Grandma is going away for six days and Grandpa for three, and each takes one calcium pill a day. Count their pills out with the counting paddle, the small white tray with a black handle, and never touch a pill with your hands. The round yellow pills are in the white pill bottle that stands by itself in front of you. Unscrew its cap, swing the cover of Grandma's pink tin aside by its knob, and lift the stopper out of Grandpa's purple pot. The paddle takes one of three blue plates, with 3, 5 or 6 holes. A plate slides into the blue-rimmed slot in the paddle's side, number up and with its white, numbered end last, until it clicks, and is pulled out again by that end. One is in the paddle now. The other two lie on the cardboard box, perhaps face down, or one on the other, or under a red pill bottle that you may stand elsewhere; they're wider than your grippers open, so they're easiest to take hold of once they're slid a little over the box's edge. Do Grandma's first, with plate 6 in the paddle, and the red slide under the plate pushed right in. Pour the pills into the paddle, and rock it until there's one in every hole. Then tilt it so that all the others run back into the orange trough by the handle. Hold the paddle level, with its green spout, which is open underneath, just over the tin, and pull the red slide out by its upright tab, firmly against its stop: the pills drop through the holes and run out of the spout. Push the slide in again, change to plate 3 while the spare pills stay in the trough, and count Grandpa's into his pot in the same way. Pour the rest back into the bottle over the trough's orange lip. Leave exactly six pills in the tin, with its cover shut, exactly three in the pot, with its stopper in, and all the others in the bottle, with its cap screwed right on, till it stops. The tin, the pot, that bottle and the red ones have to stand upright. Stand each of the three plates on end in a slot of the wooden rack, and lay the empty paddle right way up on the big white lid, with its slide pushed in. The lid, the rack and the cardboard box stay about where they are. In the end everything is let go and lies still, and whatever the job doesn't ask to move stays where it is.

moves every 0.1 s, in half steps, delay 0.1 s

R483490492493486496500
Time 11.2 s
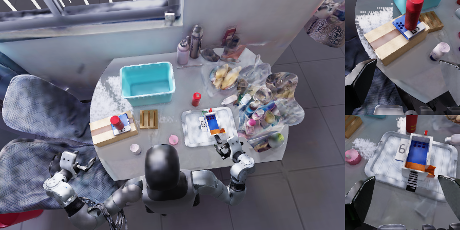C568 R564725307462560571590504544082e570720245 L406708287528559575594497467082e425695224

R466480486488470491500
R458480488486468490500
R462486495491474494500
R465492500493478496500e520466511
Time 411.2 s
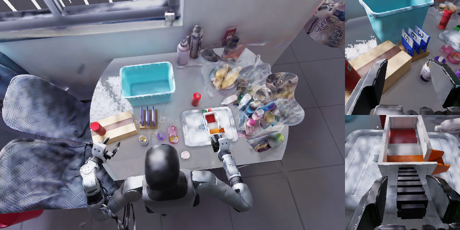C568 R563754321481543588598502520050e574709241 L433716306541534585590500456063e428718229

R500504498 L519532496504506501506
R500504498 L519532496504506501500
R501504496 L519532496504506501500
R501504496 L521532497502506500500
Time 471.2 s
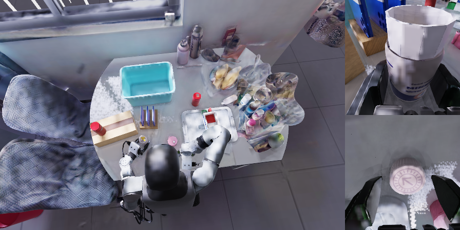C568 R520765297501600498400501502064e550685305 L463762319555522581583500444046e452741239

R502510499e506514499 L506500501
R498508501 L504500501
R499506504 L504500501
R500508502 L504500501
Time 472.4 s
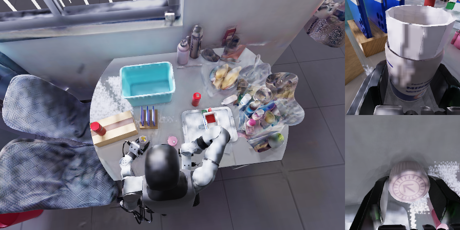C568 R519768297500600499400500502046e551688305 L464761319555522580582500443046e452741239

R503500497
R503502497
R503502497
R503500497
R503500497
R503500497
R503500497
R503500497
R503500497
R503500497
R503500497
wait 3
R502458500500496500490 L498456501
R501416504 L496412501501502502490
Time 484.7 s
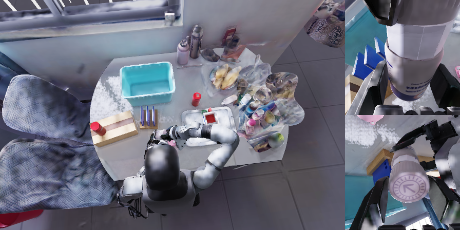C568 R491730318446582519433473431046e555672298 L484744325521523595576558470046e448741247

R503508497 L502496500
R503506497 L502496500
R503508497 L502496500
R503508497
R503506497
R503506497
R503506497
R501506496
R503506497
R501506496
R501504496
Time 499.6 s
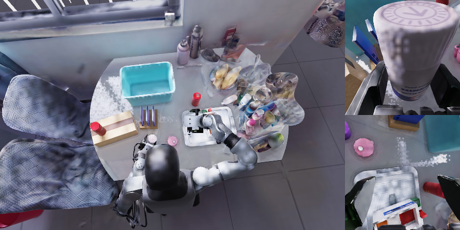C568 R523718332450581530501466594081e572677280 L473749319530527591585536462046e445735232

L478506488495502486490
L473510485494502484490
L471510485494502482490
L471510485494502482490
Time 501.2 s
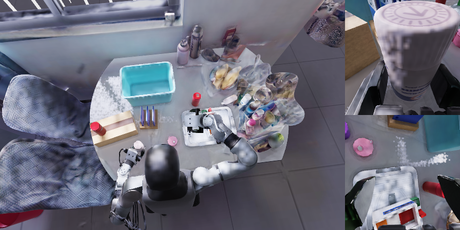C568 R523718332450581531501465594081e572677280 L458755310541528587590506456046e442729225

L485510492498498493490
L485510492499498496490
L487508495499498496490
L487508495499498496490
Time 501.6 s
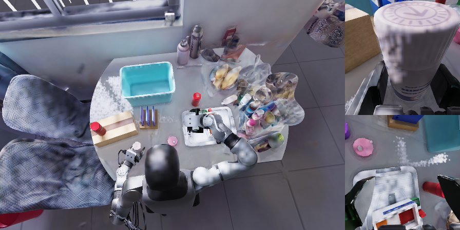C568 R523718332450581531501465594081e572677280 L457757309542528587590504456046e442730225

L487506495498498493490
L489506495
L488504497
L490502498
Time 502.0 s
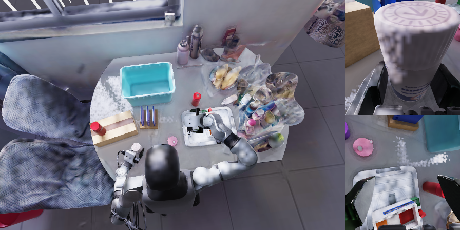C568 R523718332450581531502465594081e572677280 L456759308542528586590501456046e443730225

L492502500
L494504501
L494508501
L496508499
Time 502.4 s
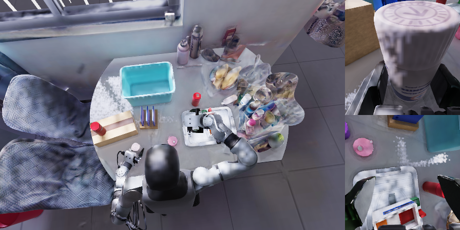C568 R523718332450581531502465594081e572677280 L455760308542527587590501456046e443730225

L497510497
L497510497
L496510499
L496506499
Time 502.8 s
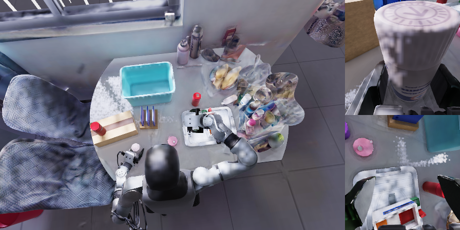C568 R523718332450581531502465594081e572677280 L455761308542527587590501457046e443731226

L498504500499500498532
L497504497498500500532
L497504497496500499528
L497504497498500500508
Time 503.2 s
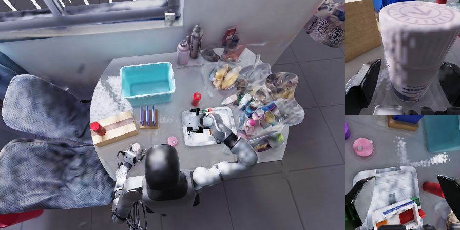C568 R523718332450581531502465594081e572677280 L455762308542526587590501456073e444731226

L497502497
L497502497
L497502497
L497502497
L497502497
L497502497
L497502497
L497502497
L496502499
L496502499
L496502499
L496502499
L496502499
L496502499
L496502499
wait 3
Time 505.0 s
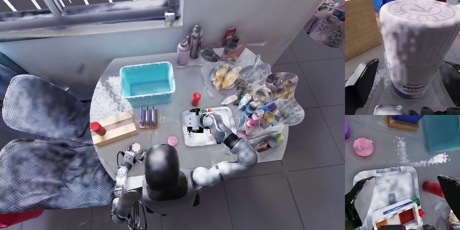C568 R523718332450581531502465594081e572677280 L455762308542527587590501456077e443730226

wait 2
L488488474
L477474451
L469460441
L472450454500488500500
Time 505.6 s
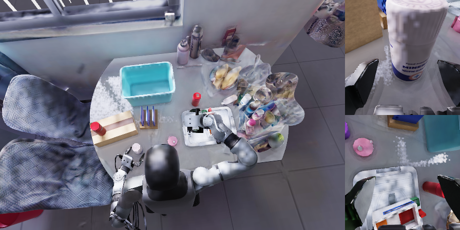C568 R523718332450581531502465594081e572677280 L452761301542529586590499456077e443727222

L476450463496474501500
L484454480491466502500
L489460493489462502500
L494466499487460503500
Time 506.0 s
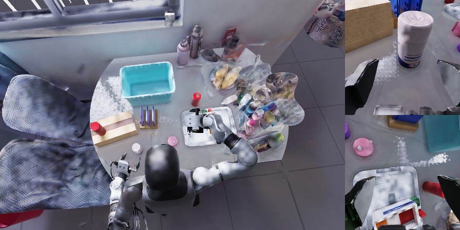C568 R523718332450581531502465594081e572677280 L448754294529534590595498470077e446717213

L495470497485460503500
L495470497485462503500
L497472495485462501500
L498472493485460501500
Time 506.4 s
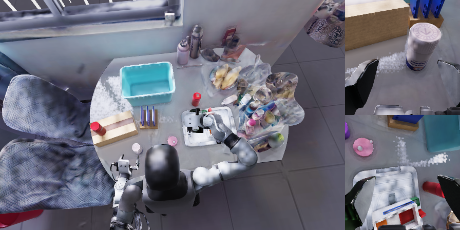C568 R523718332450581531502465594081e572677280 L446749294506542590600499494077e446711211

L500474492484460500500
L502474490484462498500
L491470487492452490500
L476482482495454488500
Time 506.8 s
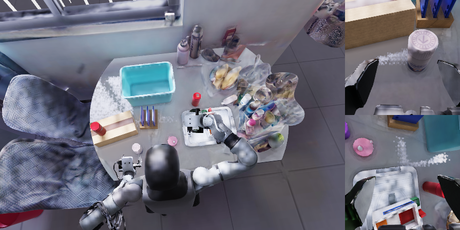C568 R523718332450581531502465594081e572677280 L448744294490550586600505509077e424698227

L479498476493468488500e486498567
L495506478492486492500e496500526
L503502486495496495500
L505502487497498495500
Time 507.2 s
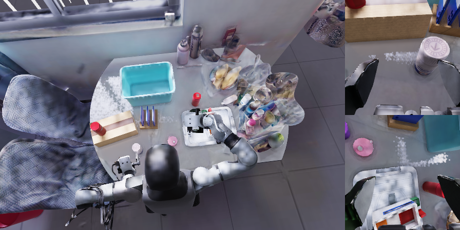C568 R523718332450581531502465594081e572677280 L444743293478552583597502525077e417695245

L507496498
L508494502
L506494501
L506494501
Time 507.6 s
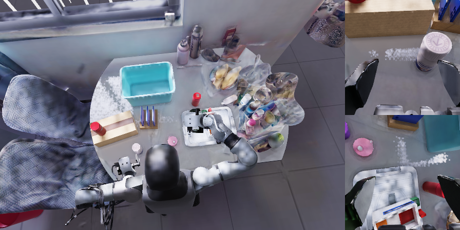C568 R523718332450581531502465594081e572677280 L444743292478553582597501526077e417695245

L506494501
L506494501
L506494501
L506494501
L506496501
L506496499
L506496499
L506496501
L506494501
L506494501
L506494501
L506494501
L506496501
L506496501
L506496501
L506494501
L506494501
L506494501
L506494501
L506494501
L506494501
L506494501
L506494501
L506496501
L506496501
L504496501
L504498501
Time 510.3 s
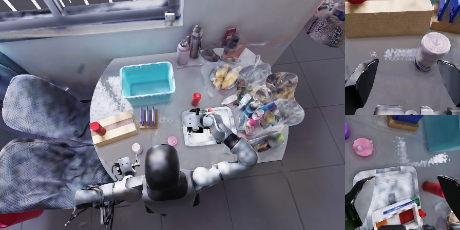C568 R523718332450581531502465594081e572677280 L444743291478553582597501525077e417695245

done
